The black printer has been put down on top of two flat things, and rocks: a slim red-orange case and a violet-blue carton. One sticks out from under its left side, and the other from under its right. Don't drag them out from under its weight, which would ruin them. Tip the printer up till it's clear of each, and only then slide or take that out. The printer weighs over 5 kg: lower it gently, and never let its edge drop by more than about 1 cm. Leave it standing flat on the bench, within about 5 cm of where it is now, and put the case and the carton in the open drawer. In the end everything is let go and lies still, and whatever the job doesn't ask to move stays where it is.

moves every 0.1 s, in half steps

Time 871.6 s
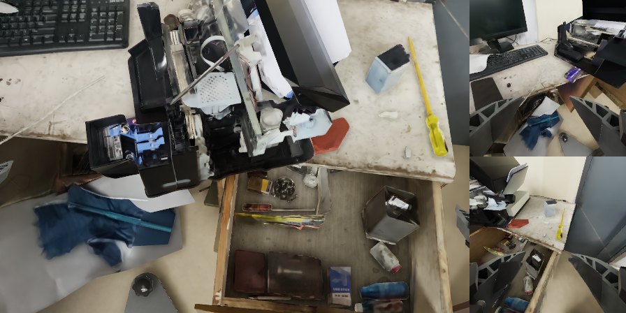C565 R597668308477558578596501527079e566654198 L399669330538559571588502452079e409656218

R488502502503498495500 L509504505498506502500
R476504503506494489500 L520508511498512502500
R470506502508492489500 L524508515498516502500
R472506502508494489500 L524508513496514503500e460478502
R472508502506494489500 L522508513496514503500e456474500
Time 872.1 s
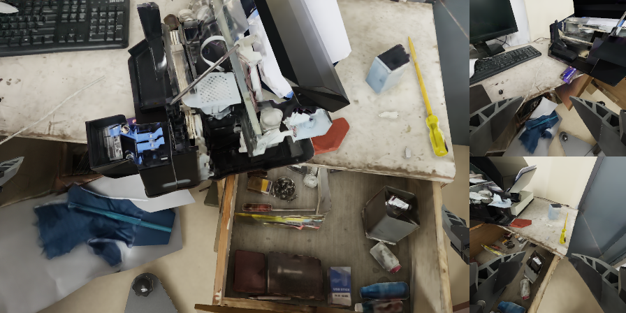C565 R592669309478555581594491532079e561655196 L403670333544561566582503443079e404653220

R470506502506494489500 L521516507495516505500
R470506502508494489500 L524512511497514505500
R468508501508494489500 L524508515498514502500
R472508500506494489500 L522508513498514502500e468480515
R472506502506494489500 L522508513496514503500e464476513
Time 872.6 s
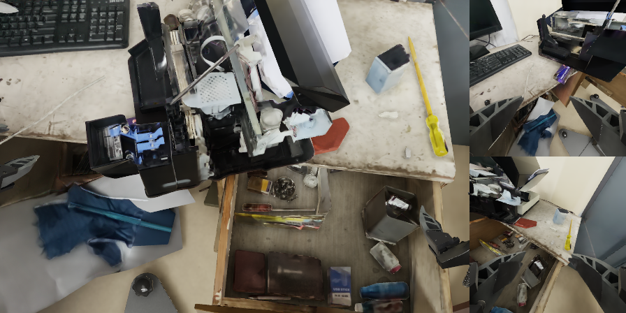C565 R585670310479551584591478536079e555655193 L409673336550564559574503433079e397649223

R472506502506494489500 L522514509497516505500
R468506503506492489500 L524512513498516502500
R470506502508492489500 L524508513496514503500
R472506502508494489500 L522506513496514503500e473478522
R472508500506494489500 L522506513498514502500e471476522
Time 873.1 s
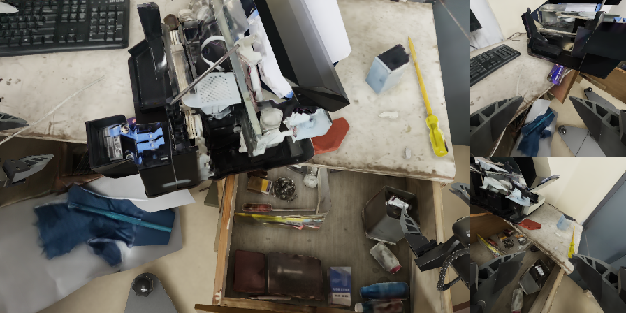C565 R578671310479547586585465540079e550655189 L415675339556566550564503424079e391645229

R468506501506494489500 L520512511497514505500
R470506502506494489500 L524510513497514505500
R468506503508492489500 L524508515498514502500
R472506502508494489500 L522508513498514502500
R472508500507494491500 L520508511496514503500e480476529
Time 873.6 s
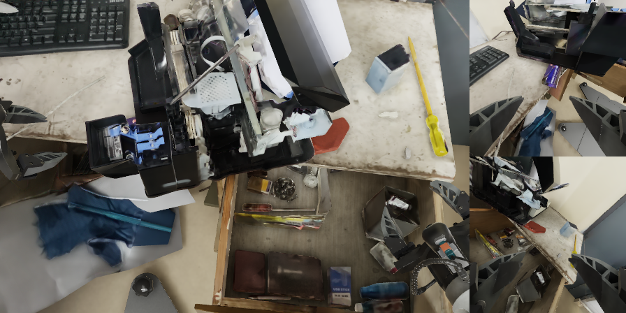C565 R570672311479542588578453541079e546654186 L421678341560569541554503416079e388642237

R470506500506494489500 L522506513497514505500e478472531
R470506502506494489500 L520510513497514505500
R466506503508492489500 L524508513498516502500
R470506502508494489500 L520508513498514502500
R470506500507494491500 L520508513499514504500
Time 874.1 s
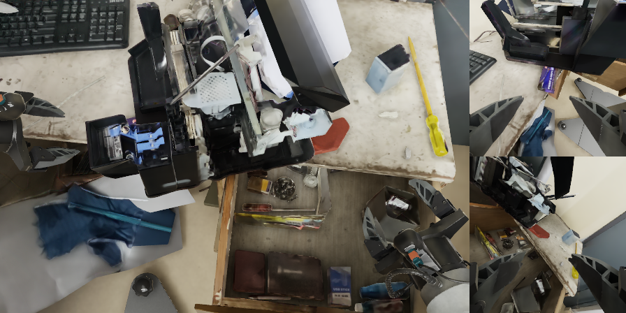C565 R563673312478538590570442542079e542652183 L426680344562572531543502410079e386638245

R470504502506492489500 L520508513499514504500e491478536
R470506502508494489500 L522506515498514502500e491474538
R470504502508494489500 L520510513497514505500
R470506500507494491500 L522508513496514503500
R470506502507494491500 L518504514498512502500
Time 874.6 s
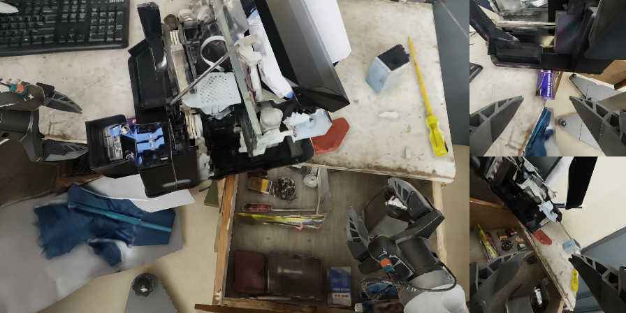C565 R557674313477534591561432541079e540651181 L431682347564574522532501405079e386635254

R470506502506492489500 L516504512498510502500e500484530
R470506502508492489500 L518504510498510502500e498480529
R470508502508494489500 L513506508499510504500
R470510500507494491500 L514506510498510502500
R470508500507494491500 L509502507
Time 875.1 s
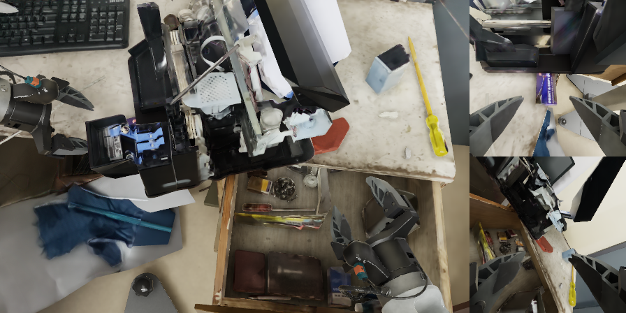C565 R549675314475529592550422539079e538650180 L435684349564576515523500403079e387632261

R472508502506494489500 L503500504e491484505
R470506502506492489500 Le486482502
R470506502506492489500 L496502499
R472508502506494489500
R470508500508494489500
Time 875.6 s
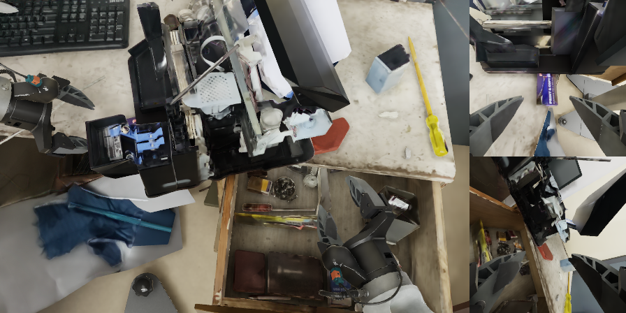C565 R542676315472526592539415536079e537650179 L435683350564576515523500403079e386630261

R468506501509494491500
R468508501507494491500 Le490484501
R470508502506492489500 Le488482502
R472508502506492489500e508500499
R472506502506494489500
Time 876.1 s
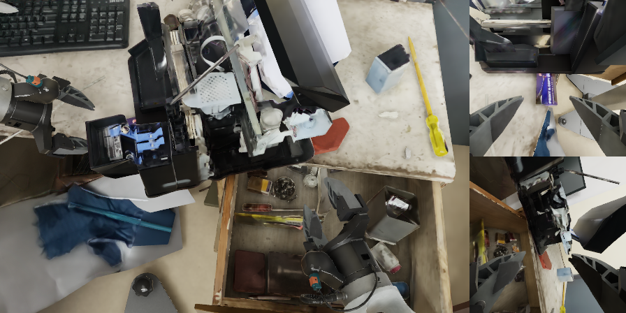C565 R534677315469522593527409531079e537650179 L435684350564576514522500403079e385628262

R468506503508494489500
R468506503508492489500
R468508503506492489500
R472504504507494491500 Le490484501
R472504504509492491500 Le490484501
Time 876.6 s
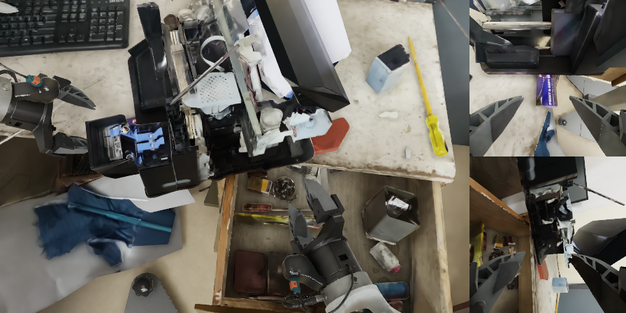C565 R527678316466519592516405525079e537650179 L435683350564575515523500403079e384627262

R473506506508492489500
R471506506508492487500
R469504507508494489500
R473506506506494489500
R473506508508494489500
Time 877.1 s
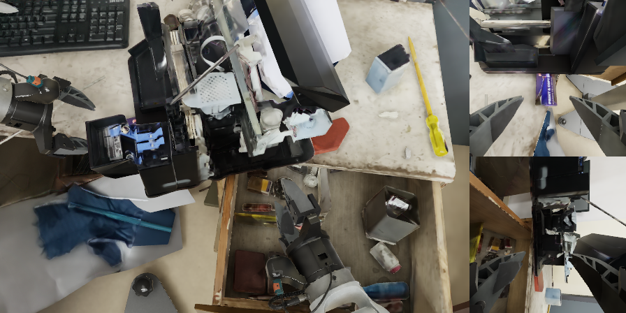C565 R520680317462516591503402519079e539651181 L435684349564576514522500403079e384626262

R475506510508492489500
R473508510508492489500
R473506512510494488500 Le494488501
R473508510506494489500 Le492486501
R475508510506494489500
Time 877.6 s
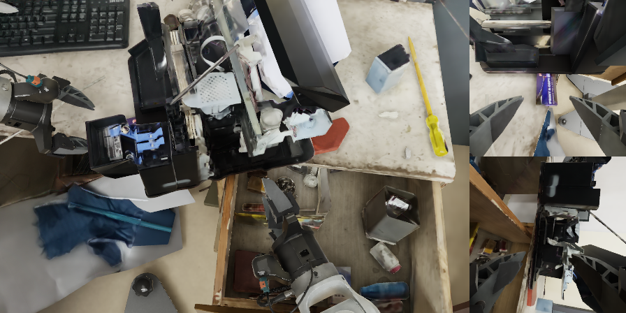C565 R513682320458514590492401511079e541653184 L435684350564576515522500403079e383625262

R479504511509494491500e518508516
R481506509507494491500e518508516
R481506509505494491500
R483504508505496493500
R485504508505496493500
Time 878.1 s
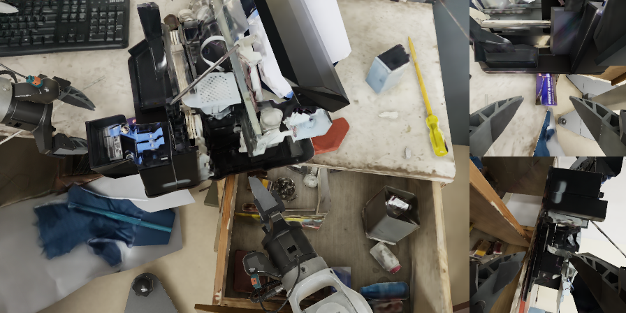C565 R509683322455512589484401506079e543655188 L435684350564576514522500403079e383625262

R487504508505496493500
R489502508505496495500
R491504505503496495500
R493504505503498495500
R491502505503498495500
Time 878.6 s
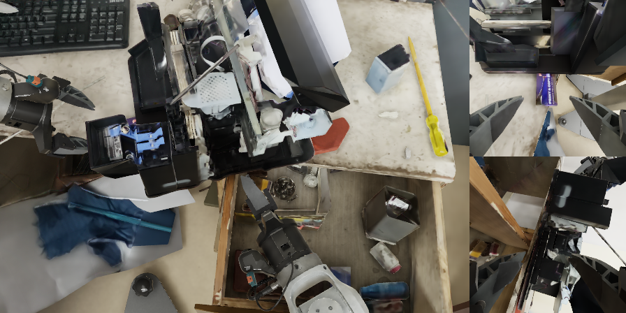C565 R506684323454511588480402502079e544656190 L435684350564576515522500403079e383625262

R491502505503498495500
R493502505503498495500 Le494488503
R491502505503498495500 Le494488503
R491502505503498495500
R491502505503496495500
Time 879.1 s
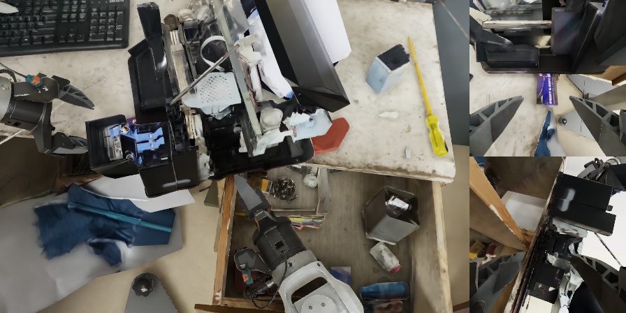C565 R504685324452511587476403499079e545657192 L435683350564576515522500403079e382623262

R493502505503496495500
R493502505503498495500
R491504505503498495500
R492502503
hold
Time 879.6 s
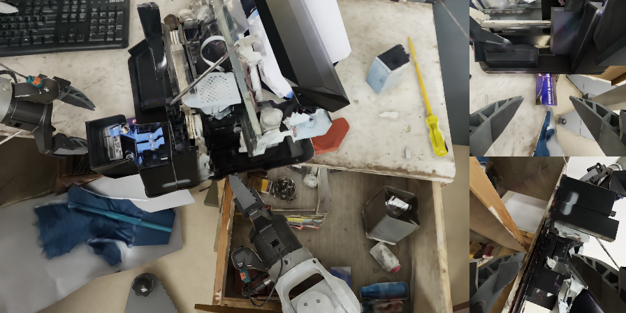C565 R502686325451511587473404497079e545657193 L435684350564576514522500403079e382623262

hold
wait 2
R494500511
R489500520
R489500520
R490500518
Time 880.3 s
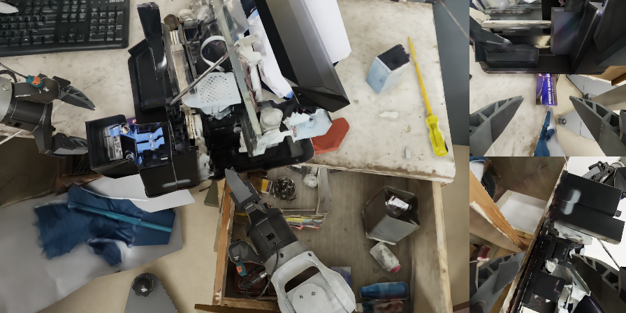C565 R500686328451511586473404496079e544659196 L435684350564576515522500403079e382623262

R490502518
R490500518
R492500515
R492500513
R492502513
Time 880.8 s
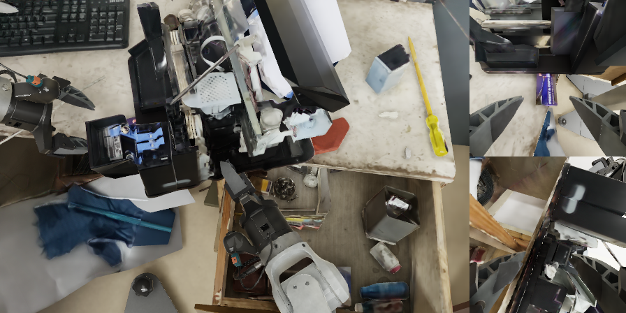C565 R498686332451511586473404496079e543660200 L435684350564576515522500403079e382623262

R494502513
R495500511
R495500509
R495500509
R497498507
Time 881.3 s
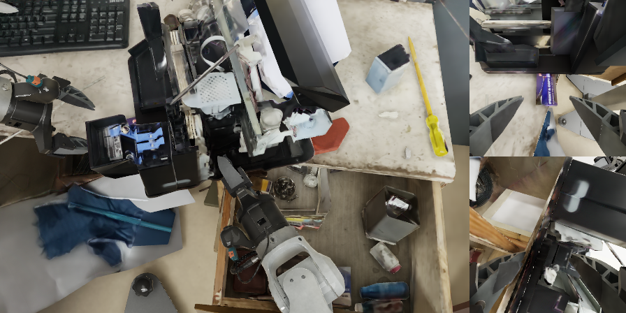C565 R497686334451511586473404496079e542660202 L435684350564576515522500403079e382623262

R498494502
R498490500
R498488500
R498490498
R498490498
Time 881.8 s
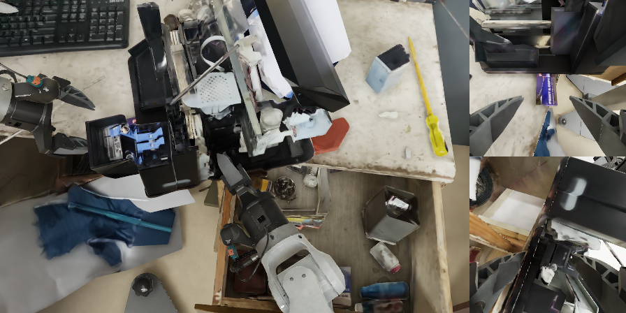C565 R497685334451511587472404497080e542660202 L435684350564576515522500403079e382623262

R498486500
R498484500
R500484500
R500486500
R498486502
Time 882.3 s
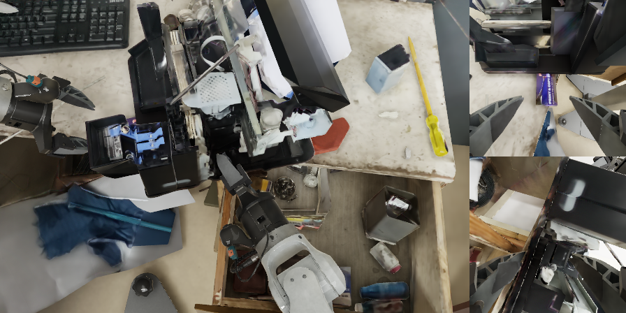C565 R497684334451512586472404498082e542660201 L435684350564576515522500403079e382623262

R498486502
R498486502
R498486502
R498488502
R500488502
R500490502
R498490502
R498492502
R500492502
R500492502
R500492502
R500494502
R500494502
R500494502
R500494502
R500496502
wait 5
R500492500
R500486500
R500488500
hold
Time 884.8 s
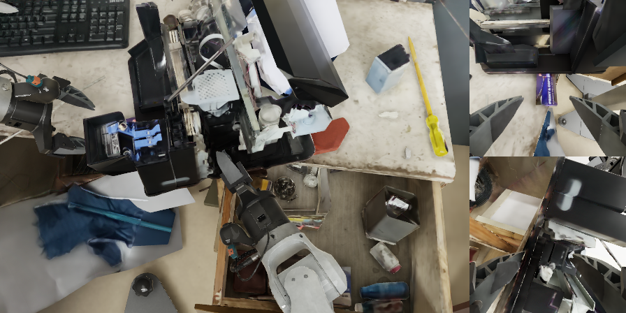C565 R497682334451511586472404497083e542660201 L435684350564576515522500403079e382623262

hold
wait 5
R500494500
R500488500
R500488500
R500490500
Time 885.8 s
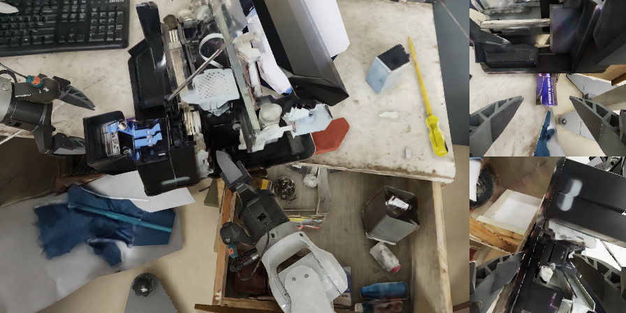C565 R497682334451512586472404498083e542660201 L435684350564576515522500403079e382623262

R500492500
R500492500
R500492500
R498492500
R498492500
R500492500
R500492500
R500492500
R498492500
R498492500
R500492500
R500492500
R498492500
R498492500
R500492500
R498488500
R498482502
R498478502
R498474502
R498472502
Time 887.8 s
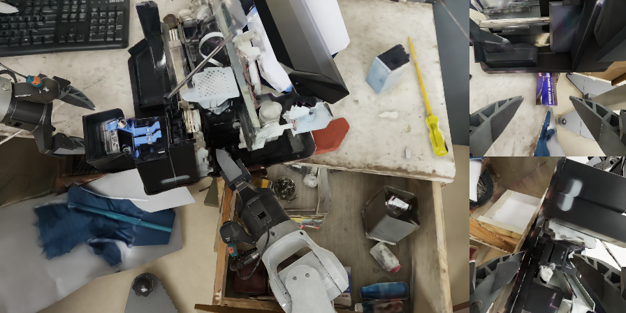C565 R497680334451513586471404498083e541660201 L435684350564576515522500403079e382623262

R498470502
R498476502
R498482502
R498486502
R500486502
R500486502
R498488502
R498488502
R498488502
R498488502
R500488502
R498488502
R498488502
R498488502
R498488502 L517518506
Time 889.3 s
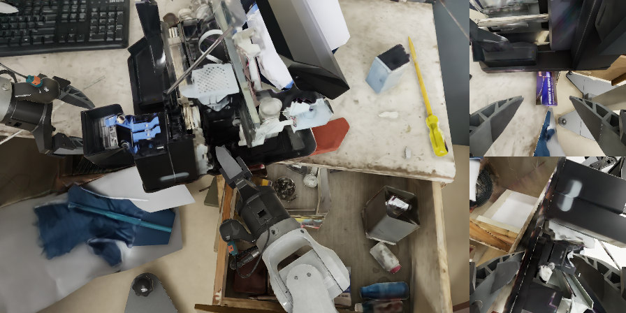C565 R497678334451513586471404498083e541660200 L436684350564576515523500403079e383623263

R498488502 L531532508
R498488502 L529526504
R498488502 L521522503
R498488502 L519522505
R498488502 L519522503
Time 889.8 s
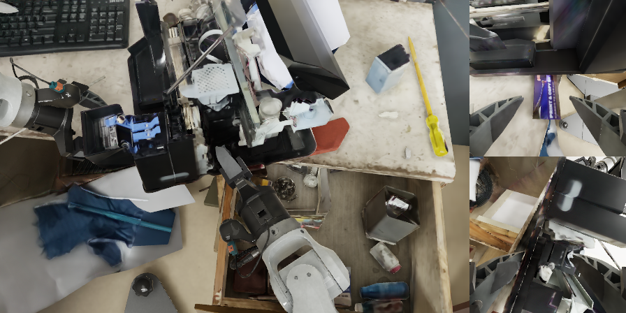C565 R497678334451513586471404498083e541660200 L442690351564575515522500403079e386627265

R500488502 L512514502
R498488502 L510512503
R498488502 L510512503
R498488502 L508512503
R498488502 L507508503
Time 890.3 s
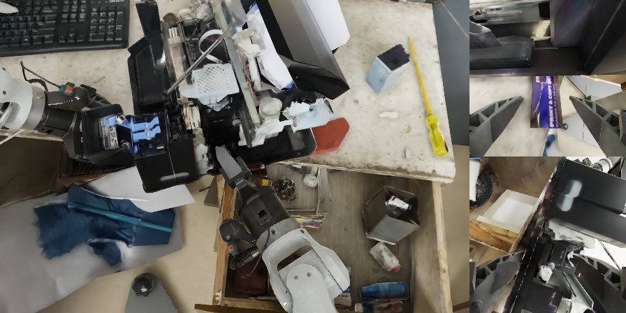C565 R497678334451513586472404498083e541660200 L444693352564576514522500403079e388629266

R498488502 L507508503
R498488502 L508508503
R498488502 L508508501
R500488502 L506506501
R500488502 L502504500500498500460
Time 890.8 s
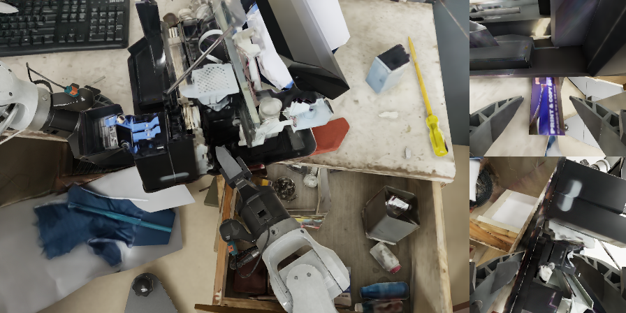C565 R497678334451513586472404498083e541660200 L446695352564576515523500403071e389629266

R498488502 L502502500500498500460
R498488502 L502502498500500500460
R498488502 L500502500500500500460
R498488502 L500502500500500500460
R500488502 L500500500500500500460
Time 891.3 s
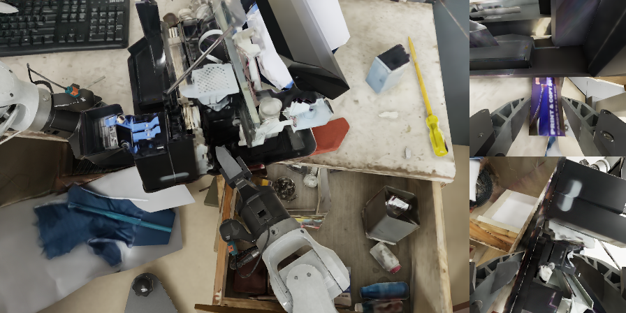C565 R497678334451513586472404498083e541660200 L446695352564576515523500403046e389629266

R500488502
R498488502
R498488502
R498488502
R498488502
R500488502
R500488502
R498488502
R498488502
R498488502
R498488502
R500488502
R500488502
R498488502 L489500495
R498488502 L477500493
R498488502 L470500490
R498488502 L479500493
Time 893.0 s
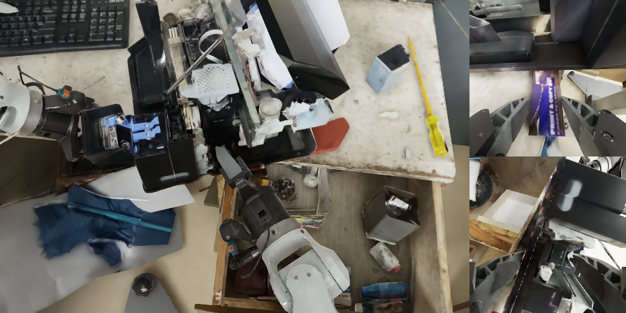C565 R497678334451513586472404498083e541660200 L442695351564576515523500403046e387629265

R500488502 L479500493
R500488502 L475498492
R498488502 L469498492
R498488502 L477498493
R500492500 L480494491
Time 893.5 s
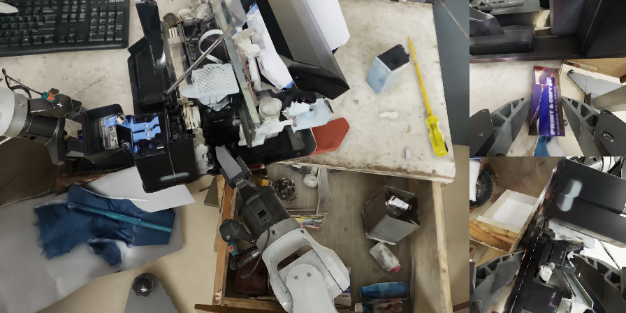C565 R497678334451513586472404498083e541660200 L436695349564576515523500403046e385627263

R500494500 L478490487
R500496500 L476488485
R500500500 L480488487
R500502500 L484486486
R498502500 L486482484
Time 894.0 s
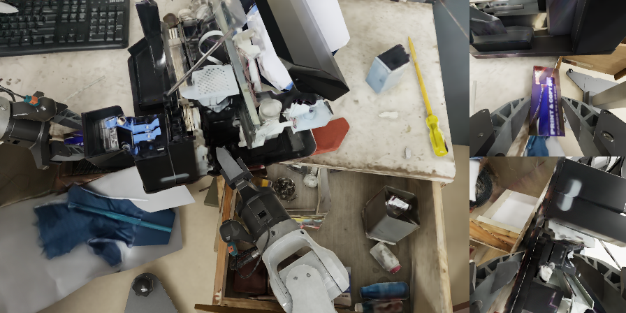C565 R497679334451513586472404498083e541660200 L431692346564576515523500403046e381624259

R498500500 L483480482
R498500500 L483480482
R498498500 L488482486
R498500500 L488482486
L488482486
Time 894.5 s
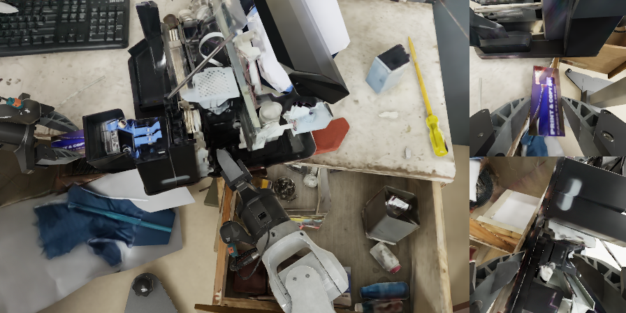C565 R497681334451513586472404498083e541660200 L427687342564576515523500403046e378620255

R498500500 L486484486
L490486487
R498500500500500498500 L495492493
R498500500 L500496498
R498502500
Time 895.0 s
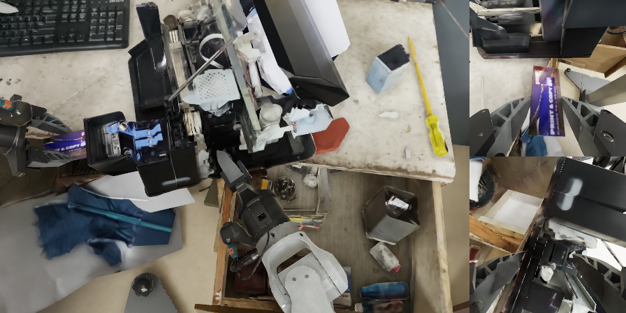C565 R497682334452514586471404499083e541660200 L425685340564576515523500403046e376618254

R496504501
R496506501
R496504501
R496500501
R498502500
